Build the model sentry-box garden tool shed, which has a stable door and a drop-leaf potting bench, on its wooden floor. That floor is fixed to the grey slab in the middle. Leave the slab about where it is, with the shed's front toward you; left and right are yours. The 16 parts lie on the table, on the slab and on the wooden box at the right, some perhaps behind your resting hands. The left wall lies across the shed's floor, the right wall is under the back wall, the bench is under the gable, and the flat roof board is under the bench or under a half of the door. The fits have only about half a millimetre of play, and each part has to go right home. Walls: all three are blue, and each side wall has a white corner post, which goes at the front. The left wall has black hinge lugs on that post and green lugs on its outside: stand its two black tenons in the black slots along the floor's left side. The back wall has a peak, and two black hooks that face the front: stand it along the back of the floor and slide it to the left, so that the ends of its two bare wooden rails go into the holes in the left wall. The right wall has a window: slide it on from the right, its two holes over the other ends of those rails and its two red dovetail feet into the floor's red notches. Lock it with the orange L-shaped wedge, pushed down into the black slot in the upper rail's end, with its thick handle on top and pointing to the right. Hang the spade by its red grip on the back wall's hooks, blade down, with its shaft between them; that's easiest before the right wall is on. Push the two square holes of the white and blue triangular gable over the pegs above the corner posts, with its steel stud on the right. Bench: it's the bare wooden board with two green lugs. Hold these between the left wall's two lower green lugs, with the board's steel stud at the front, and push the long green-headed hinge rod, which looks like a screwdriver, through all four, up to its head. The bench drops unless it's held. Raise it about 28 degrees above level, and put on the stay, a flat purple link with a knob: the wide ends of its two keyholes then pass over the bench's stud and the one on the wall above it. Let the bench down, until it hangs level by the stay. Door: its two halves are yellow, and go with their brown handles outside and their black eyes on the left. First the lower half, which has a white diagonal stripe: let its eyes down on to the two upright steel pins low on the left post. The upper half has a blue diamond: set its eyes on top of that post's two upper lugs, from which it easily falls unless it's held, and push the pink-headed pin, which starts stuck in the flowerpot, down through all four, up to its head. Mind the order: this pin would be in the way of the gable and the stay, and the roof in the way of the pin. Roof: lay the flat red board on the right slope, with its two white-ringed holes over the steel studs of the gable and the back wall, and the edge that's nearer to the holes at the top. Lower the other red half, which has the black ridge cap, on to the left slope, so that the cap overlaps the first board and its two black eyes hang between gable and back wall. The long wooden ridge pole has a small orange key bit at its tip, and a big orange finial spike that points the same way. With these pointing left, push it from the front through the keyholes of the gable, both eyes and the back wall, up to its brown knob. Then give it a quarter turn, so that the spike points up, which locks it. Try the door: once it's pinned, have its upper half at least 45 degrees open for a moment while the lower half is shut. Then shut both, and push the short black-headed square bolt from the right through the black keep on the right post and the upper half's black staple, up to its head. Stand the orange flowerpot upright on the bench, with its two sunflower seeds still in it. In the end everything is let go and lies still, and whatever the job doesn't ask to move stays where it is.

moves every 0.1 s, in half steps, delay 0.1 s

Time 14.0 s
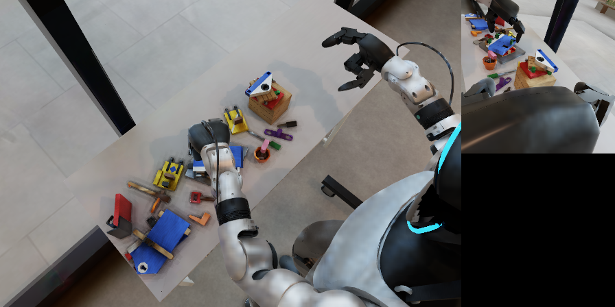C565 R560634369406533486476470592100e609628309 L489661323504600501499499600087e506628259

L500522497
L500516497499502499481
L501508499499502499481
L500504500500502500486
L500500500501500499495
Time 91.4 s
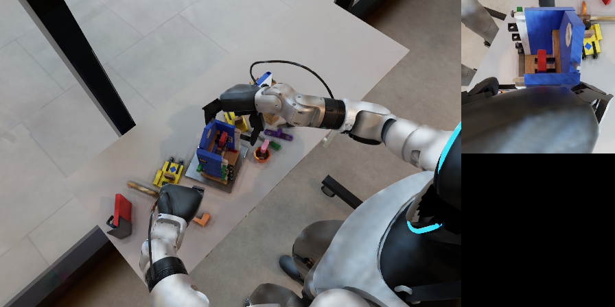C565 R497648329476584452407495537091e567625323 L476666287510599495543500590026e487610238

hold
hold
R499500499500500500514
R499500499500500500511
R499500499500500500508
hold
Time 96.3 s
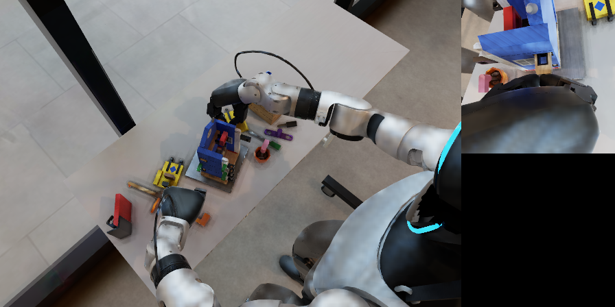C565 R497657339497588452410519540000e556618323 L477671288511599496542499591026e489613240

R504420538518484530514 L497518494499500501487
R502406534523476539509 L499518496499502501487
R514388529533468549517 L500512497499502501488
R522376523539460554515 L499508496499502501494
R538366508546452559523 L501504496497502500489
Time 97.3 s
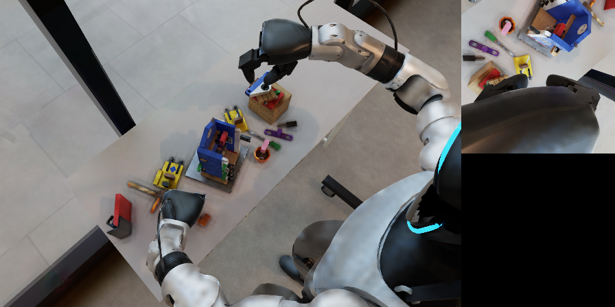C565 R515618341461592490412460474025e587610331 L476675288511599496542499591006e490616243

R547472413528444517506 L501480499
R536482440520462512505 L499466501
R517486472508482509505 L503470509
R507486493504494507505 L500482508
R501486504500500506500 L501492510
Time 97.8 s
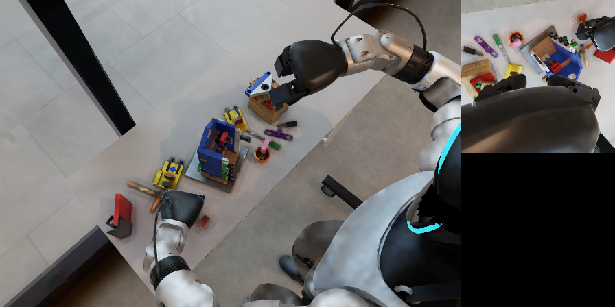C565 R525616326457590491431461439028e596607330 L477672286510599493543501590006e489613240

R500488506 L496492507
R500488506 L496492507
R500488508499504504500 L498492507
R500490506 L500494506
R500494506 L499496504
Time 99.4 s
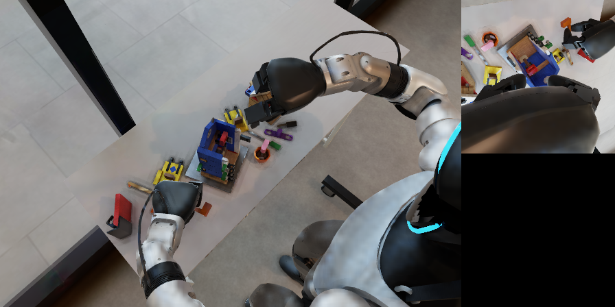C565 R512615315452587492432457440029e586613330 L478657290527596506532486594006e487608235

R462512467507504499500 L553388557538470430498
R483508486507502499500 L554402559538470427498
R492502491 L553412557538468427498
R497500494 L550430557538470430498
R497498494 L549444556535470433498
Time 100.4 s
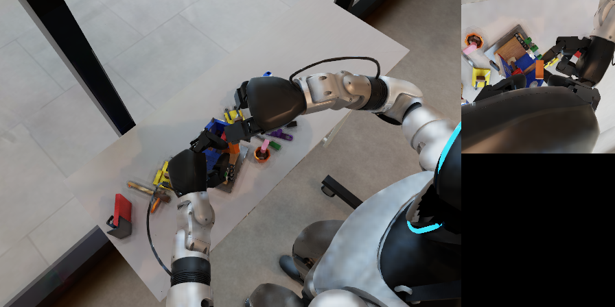C565 R506617309453588495431459440029e578617330 L494632309574536557466447577006e488612233

L506498500
L503498500
L503498500
hold
hold
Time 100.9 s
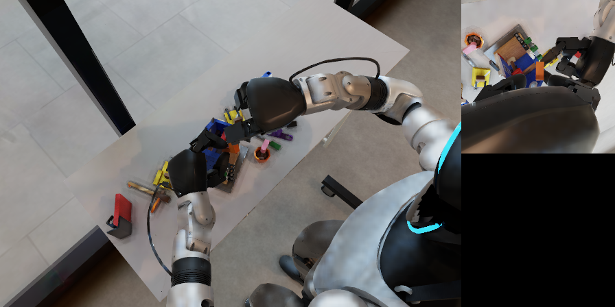C565 R506617309453588496431460440029e578617330 L494632309573535558464446577006e488613233

L503498500
hold
hold
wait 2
R496506501497502500500
R490512501
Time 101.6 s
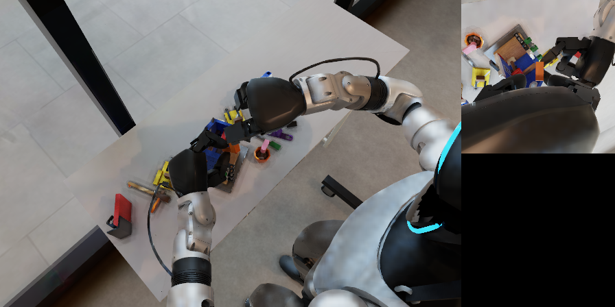C565 R506617309453588495431460440029e578617330 L494632309574534558465446576006e488613233

R486524503
R483534505496502499500
R484534504
R489530503
R494518503499502499488
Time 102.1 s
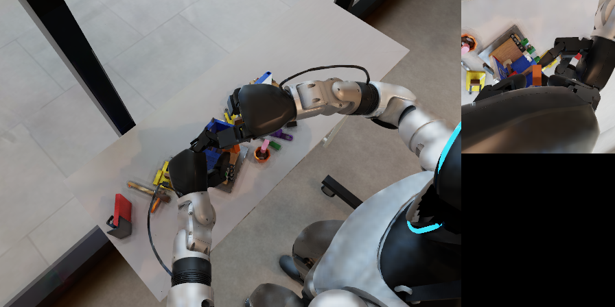C565 R503621309452588494431458441029e576619329 L494632309574534558465446576006e488613233

R500512503499502499488
R501506501499502499492
R501504501
hold
hold
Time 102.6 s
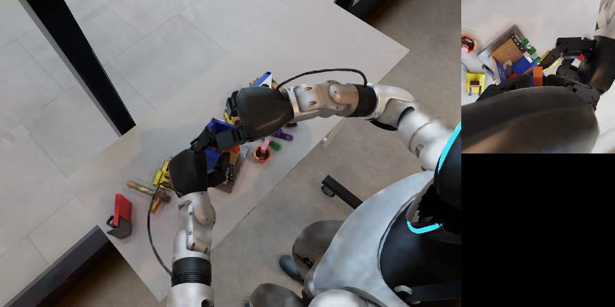C565 R502623309452588494430458441018e576619328 L494632309574534558465446576006e488613233

hold
R500502500500500500484
R500502500500500500484
R500500500500500500491
R500500500500500500494
R500500500500500500494
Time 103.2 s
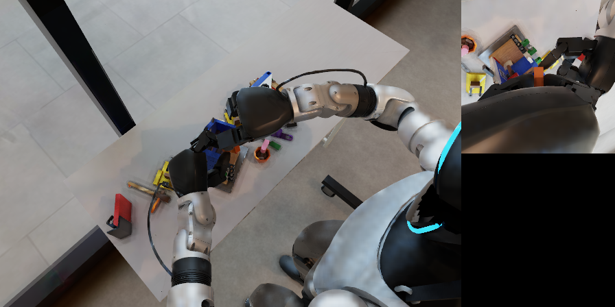C565 R502623309453588494430458442010e576620328 L494632309574534558465446576006e488613233

R500500500500500500494
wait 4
L500500500500500500530
L500500500500500500530
L500500500500500500521
L500500500500500500514
L500500500500500500510
L500500500500500500507
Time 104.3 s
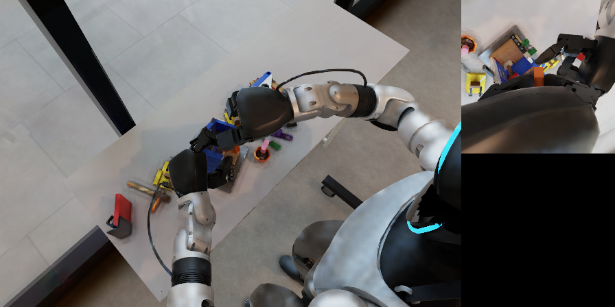C565 R502623309453588494430458442010e576620328 L494632309574534558465446576023e488613233

L500500500500500500506
L500500500500500500505
L500500500500500500505
L497496494500500500505
L492490489500500500505
L478482471497498500500
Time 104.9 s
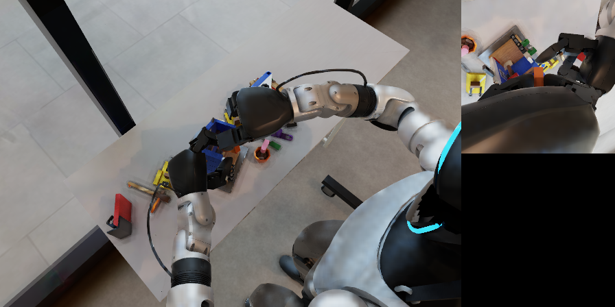C565 R502623309453588494430458442010e576620328 L494632308573535558465446577025e488612232

L470476457497496497500
R500496517497506497494 L450482431489486494500
R499492534493514496494 L434490414483474491500
R497486572483532488494 L417502394475462491500
R494480600473546484494 L416510387472458488500
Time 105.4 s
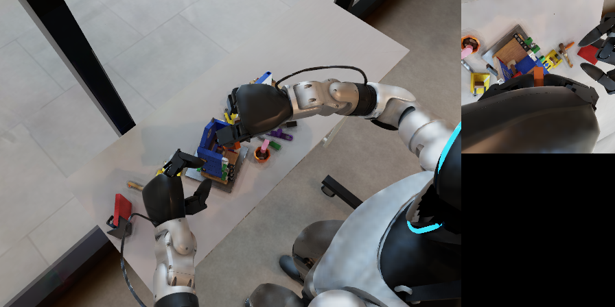C565 R502623312455589494426459446010e576619329 L482629293566541563455454577026e489604221

R492486616464558477494 L409514382470456490500
R491496614458562474494 L404516381470454490500
R490514596452562471494 L402520378469452488500
R490526582448562469494 L396520370468448490500
R486542555445558469494 L399520372468450490500
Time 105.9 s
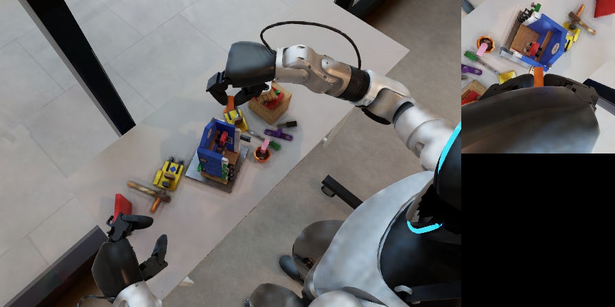C565 R499623334470594485406468492010e572616329 L462632267546554571429474566026e494593209

R484552538447556468494 L403520377469452491500
R481554512454544472494 L421516401475460494500
R486550503462536475494 L439514420479468495500
R492532497479522487494 L467508451489480497500
R494516500490512493494 L484506471493488498500
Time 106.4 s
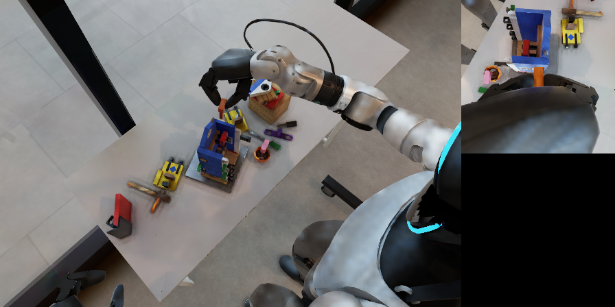C565 R494634339480589460406493532010e562617326 L447635247530565570413488548026e495591208

R497502500 L493504484497494500500
L495504486
R497494500 L495502486
R497494500 L495502486
R497494500 L496502490
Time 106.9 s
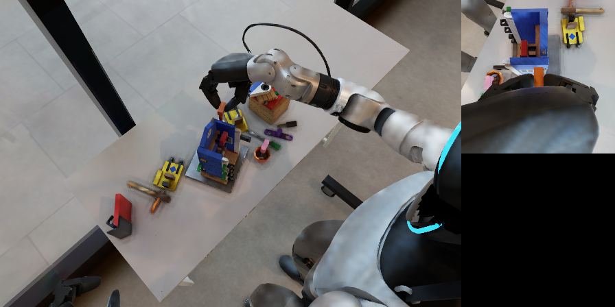C565 R494636339480588458407497536010e561617326 L446635245528566570412489546026e495591208

R497494500 L497500491
R497496500 L497500494
hold
hold
hold
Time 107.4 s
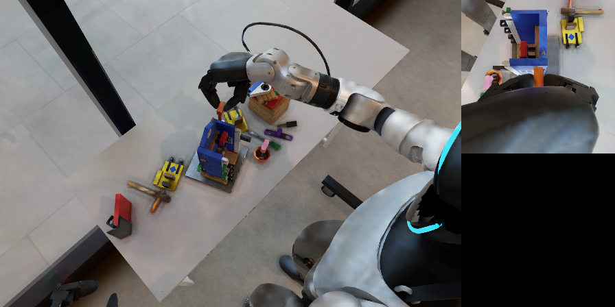C565 R494635339480589458407496535010e560617326 L445635244527567570411489545026e495591208

hold
R499500499503504500494
R497502497507508499494
R496502496506506500494
R497506494
R500512497
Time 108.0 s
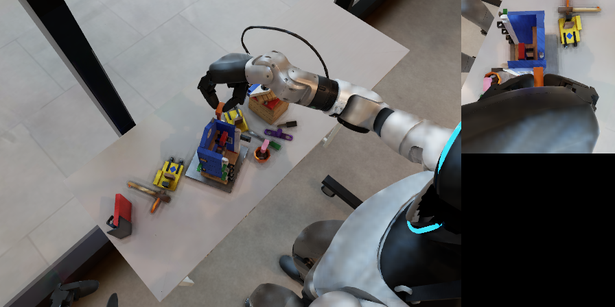C565 R493635338479590461408495538010e560617325 L445635244527567569411490545026e495591208

R501518499
R501520501
R501518501
R503516503
R504514501
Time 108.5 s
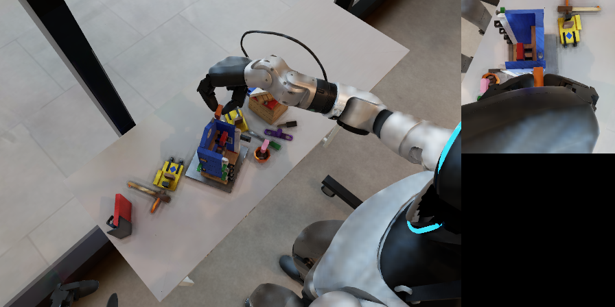C565 R493637338479590461408495538010e560618325 L445635244527567569411490545026e495591208

R503514500
R503514500
R503514500
R503518500
R503522500
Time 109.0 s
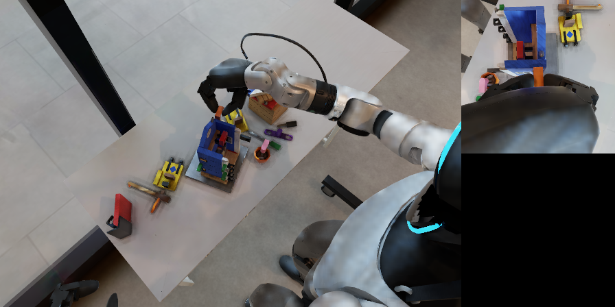C565 R493639338479589461408495538010e560619325 L445635244527567569411490545026e495591208

R501522501
R501520501
R503522500
R503520500
R503520500
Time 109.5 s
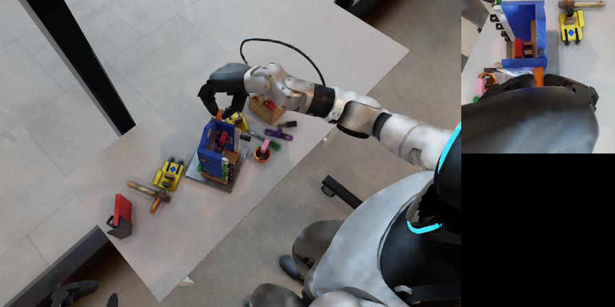C565 R493642338479589461408495538010e560620324 L445635244527567569411490545026e495591208

R501522501
R501522499
R503514500
R503508500
R503506500
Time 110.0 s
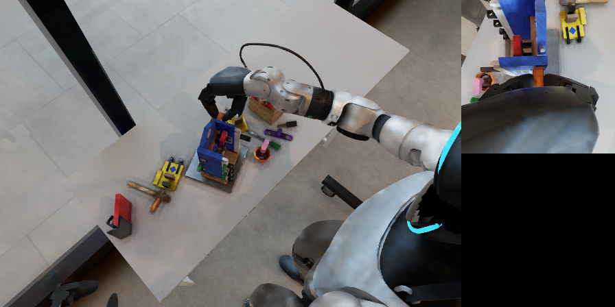C565 R493645338479589461408495538010e560621323 L445635244527567569411490545026e495591208

R503506500
R501506501
R501504501
R503504500
hold
hold
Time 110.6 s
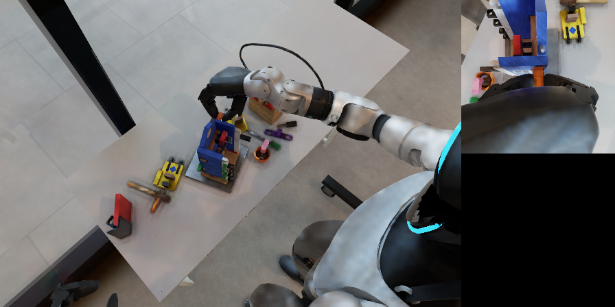C565 R493645338479590461408495538010e560621323 L445635244527567569411490545026e495591208

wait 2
R501502501500500497531
R500502500501500499531
R500502500500500500521
R497496500500500503515
R496492499500500503510
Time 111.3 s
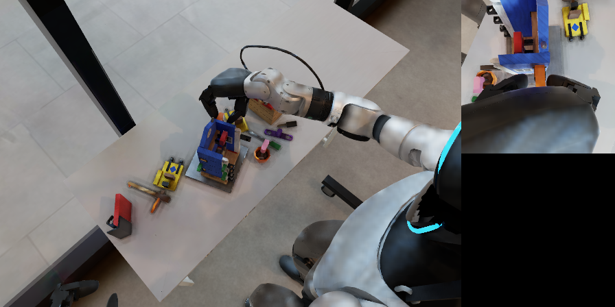C565 R493646338480590461408496539026e560621323 L445635244527567569411490545026e495591208

R496492499500498503507
R496494499500500503506
R497496500500500500505
R497496500500500500505
R501490504 L510492510506510509500
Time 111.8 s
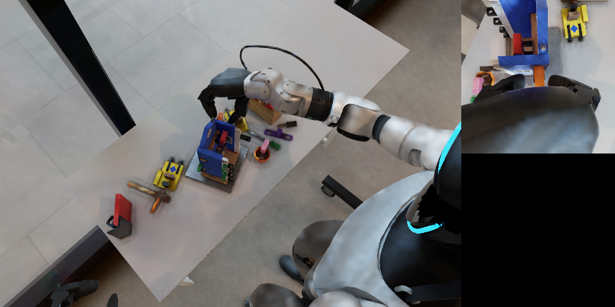C565 R493645338479590462408495538030e560621323 L445635244527567569411490545026e495591208

R504486507 L517484520512520519500
R510470516 L535466542525540540500
R512454521499502501500 L548450559534556556500
R533446540499510501510 L562442573541570569500
R551444553497518503510 L567434580547576574500
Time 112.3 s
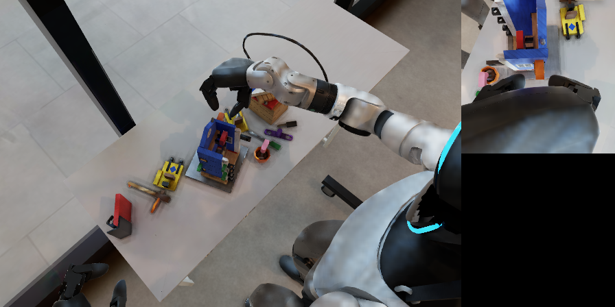C565 R495640341479590462408496540031e562619325 L451629252529562573430461560026e495593208

R574460571497528503526 L568432579547578577500
R591482582494534503524 L568432576547578577500
R593514585494536503521 L565436570544574574500
R586534581496534504515 L563440565541570571500
R561540558497524503511 L544454546532552556500
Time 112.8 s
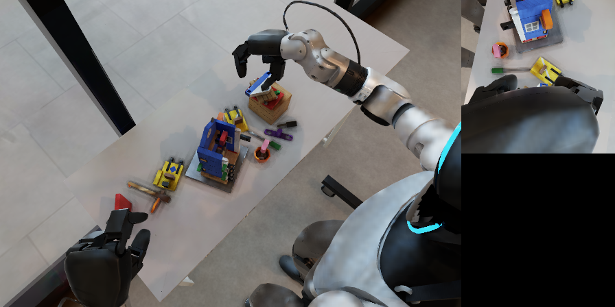C565 R512636358470589466419496559050e573617329 L465614271539553575503417556026e490601216

R544532546499520501508 L535472533521540539500
R524518524499510501506 L517484514510520521500
R515510513500506500505 L508492506504508510500
R508506506500502500505 L504494501503502503496
R507504504 L503492503
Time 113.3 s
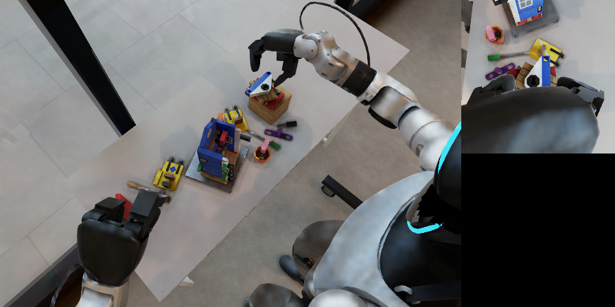C565 R519641365466588468426495567055e577619329 L470610276544553573532415543026e487603224

R507504504 L503492503
R507504504 L501492501
R506504503 L501492501
R504502501 L501494501
hold
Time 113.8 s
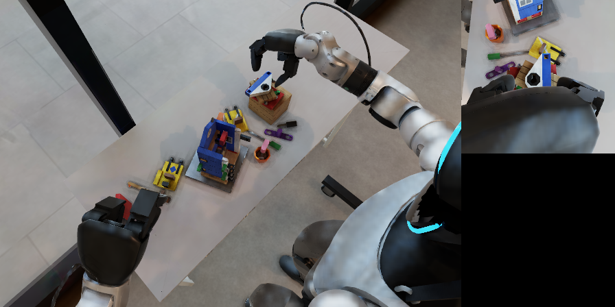C565 R519641365466589468426495567056e578619329 L470609276544552573532415542026e487603224

hold
hold
hold
R497512497
R493522496
R492536494
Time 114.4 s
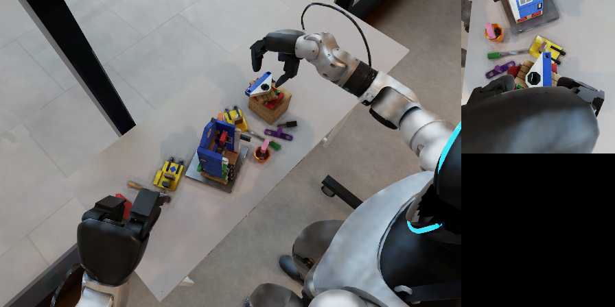C565 R519642365466588468426495567056e578619329 L470609276544552573532415541026e487603224

R493542493
R496534493
R496524496
R497518497
R499518499500498497485
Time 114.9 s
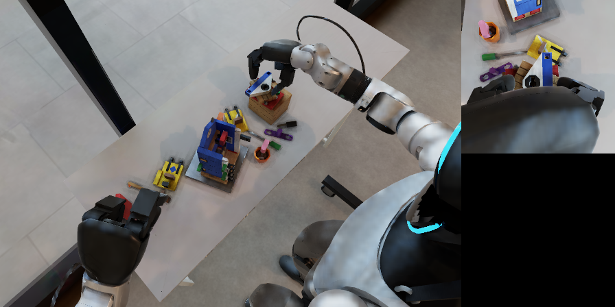C565 R518648364465588468426495568056e577621327 L470609276544552573532415541026e487603224

R500514497500498497485
R500510497500498497487
R497506497501498499491
R497506497
R499504496
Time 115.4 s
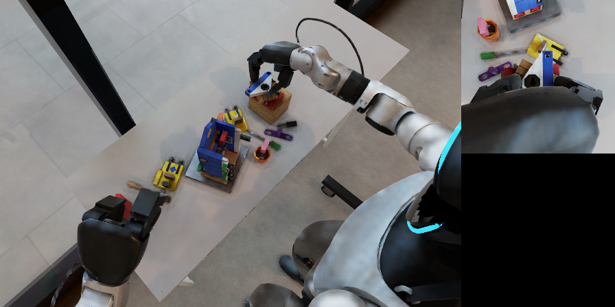C565 R518649364465588468426495567042e576622327 L470609276544552573532415541026e487603224

R500504497
hold
hold
R499502499500500500478
R499502499500500500478
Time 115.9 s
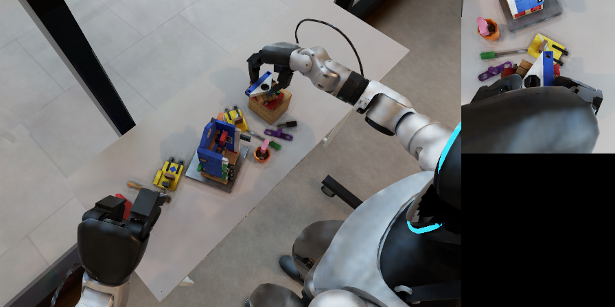C565 R518650364466588468426495567041e576622327 L470609276544552573532415541026e487603224

R500500500500500500482
R500500500500500500482
R500500500500500500482
R499496499
R500490500
R500476500
R500464500
R500468503
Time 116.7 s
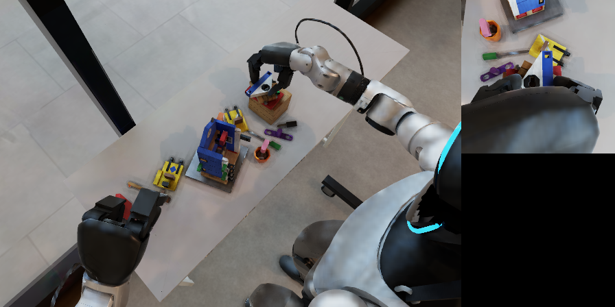C565 R518649364467588467426497567040e577622327 L470609276544552573532415541026e487603224

R497480503
R497488503
R497488506
R499488504
R499490504
R500492503
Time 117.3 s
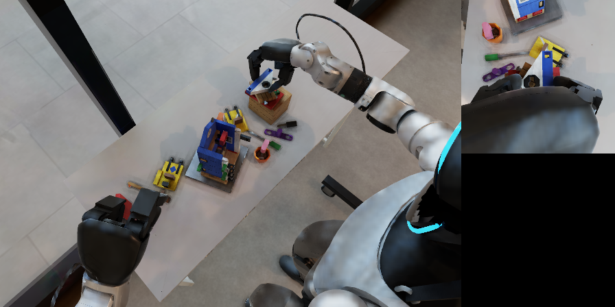C565 R518646364467589468426496567040e577621328 L470609276544552573532415541026e487603224

R500494503
R499496501
hold
hold
hold
